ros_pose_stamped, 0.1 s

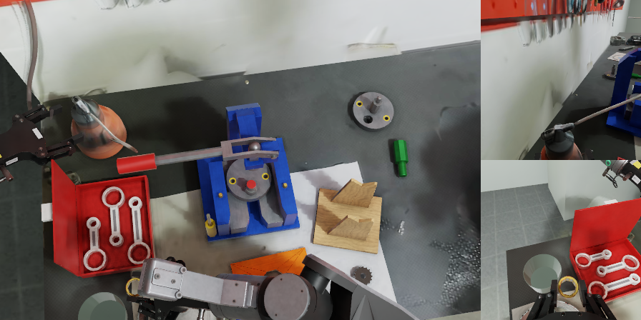R 304 150 115, 26 81 -52, 95 -31 0, 27. L 582 249 119, 46 -83 -33, -88 -48 -1, 59. Camera 170 21 918, 36 -6 -93, -15 -99 0
right_pose: {position: {x: 0.3039, y: 0.1495, z: 0.1153}, orientation: {x: -0.705, y: -0.513, z: -0.396, w: 0.287}}
right_gripper: {position: 0.0275}
left_pose: {position: {x: 0.5819, y: 0.2486, z: 0.1194}, orientation: {x: 0.700, y: -0.418, z: 0.501, w: 0.291}}
left_gripper: {position: 0.0594}

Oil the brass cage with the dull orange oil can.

right_pose: {position: {x: 0.3274, y: 0.0855, z: 0.1201}, orientation: {x: -0.729, y: -0.475, z: -0.413, w: 0.268}}
right_gripper: {position: 0.0154}
left_pose: {position: {x: 0.5789, y: 0.2542, z: 0.1219}, orientation: {x: 0.700, y: -0.417, z: 0.501, w: 0.290}}
left_gripper: {position: 0.0601}
